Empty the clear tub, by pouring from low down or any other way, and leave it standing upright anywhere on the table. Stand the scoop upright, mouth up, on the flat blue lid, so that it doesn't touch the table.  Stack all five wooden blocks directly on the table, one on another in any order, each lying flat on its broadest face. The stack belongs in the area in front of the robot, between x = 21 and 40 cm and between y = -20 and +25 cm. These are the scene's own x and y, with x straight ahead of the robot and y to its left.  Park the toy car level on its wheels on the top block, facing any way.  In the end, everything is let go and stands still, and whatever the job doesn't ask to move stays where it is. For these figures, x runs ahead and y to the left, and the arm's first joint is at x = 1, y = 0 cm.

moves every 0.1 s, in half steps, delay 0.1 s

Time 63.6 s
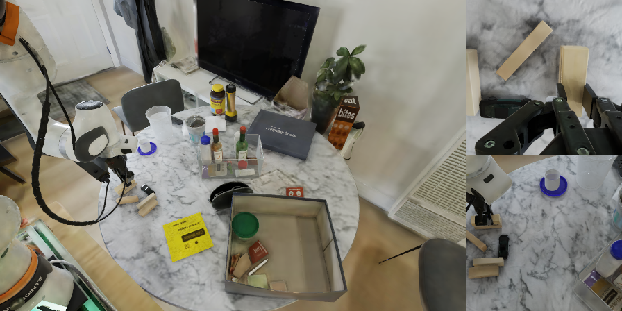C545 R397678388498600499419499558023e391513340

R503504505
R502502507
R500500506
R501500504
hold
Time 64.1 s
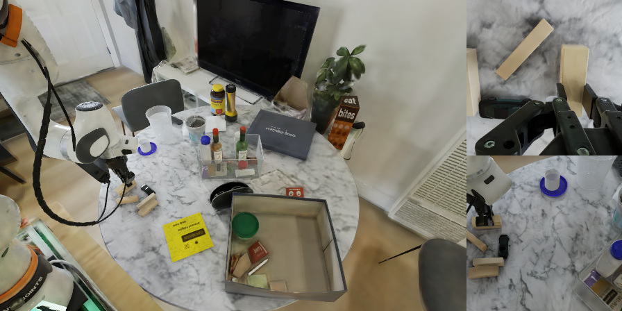C545 R397678388499600500419500558023e391514341

hold
hold
hold
hold
hold
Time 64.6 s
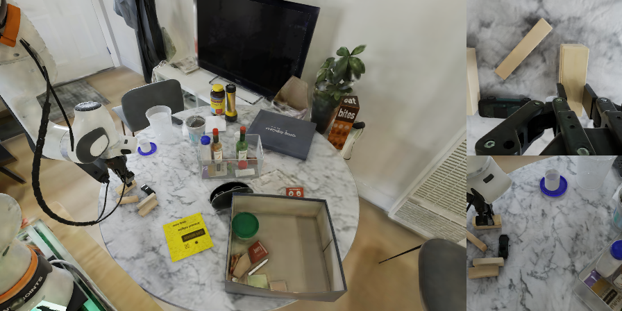C545 R397678388500600500419500558023e390514341

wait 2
R500500500500498500522
R500500500500498500522
R500500500500500500522
R500500500500500500515
R500500500500500500505
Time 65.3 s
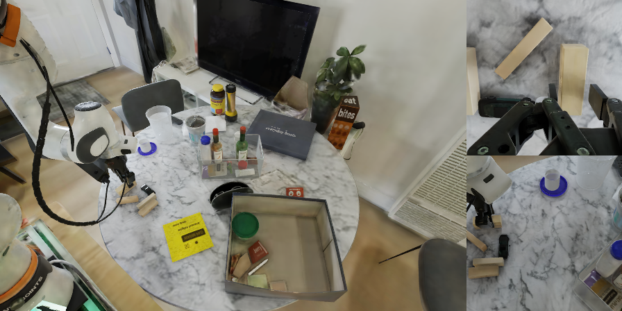C545 R397678388500600500419500558042e390514341

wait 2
R500494500
R500486500
R501474498500498500500
R501462496500496500500
R502452484500480500500
R502446468498466501500
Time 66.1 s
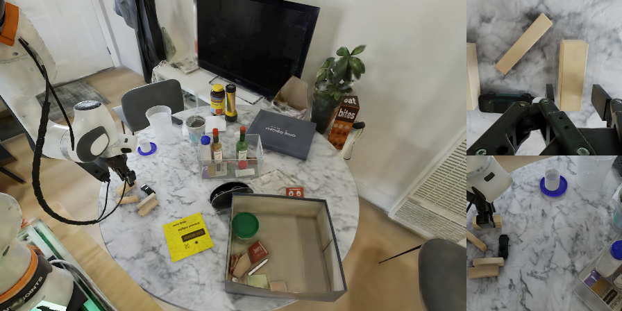C545 R398677390501600501418500557045e390513340

R507452442496440501500
R514460423496420501500
R521470412496406501511
R524478409498402501511
R518488424499414502528
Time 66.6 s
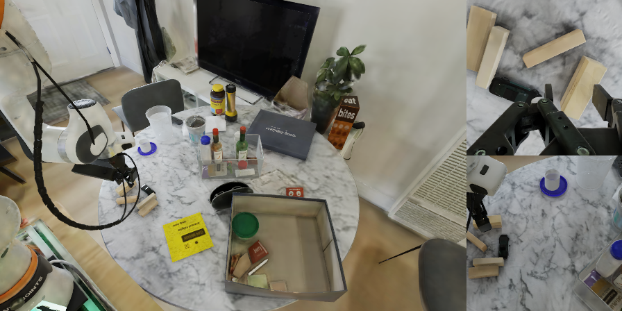C545 R400673380501600499401501513056e393509334

R512496439501428502519
R504504460501452502531
R500508475501470502521
R502510486501484502512
R502512492501490502500
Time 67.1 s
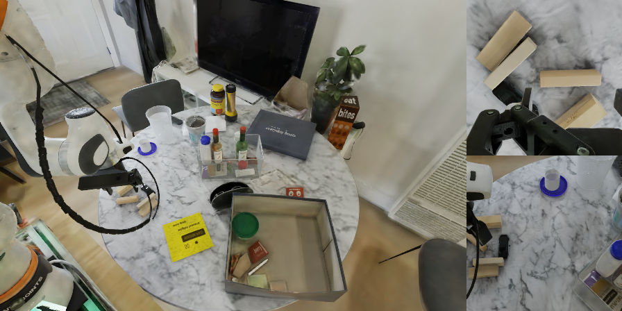C545 R401674373501600500401500483088e396508332

R504510493500494500500
R505506495
R507502498
R504500499
R504498501
